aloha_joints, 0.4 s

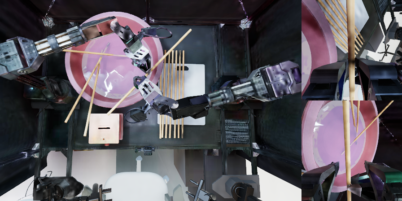R joints 16 8 -4 -47 63 -16, 4 37 264, 52 55 -65, 46 46 76, 49. L joints 25 8 -3 -44 71 -12, 55 2 255, -49 -51 -71, -49 -51 71, 8. Camera -123 -1 862, 9 -2 -100, 0 -100 2
[0.432, 0.133, -0.045, -0.763, 1.231, -0.217, 0.12, 0.271, 0.140, -0.064, -0.819, 1.102, -0.280, 0.78]

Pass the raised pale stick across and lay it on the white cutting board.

[0.423, 0.135, -0.040, -0.770, 1.232, -0.214, 0.00, 0.263, 0.154, -0.061, -0.816, 1.103, -0.282, 0.79]
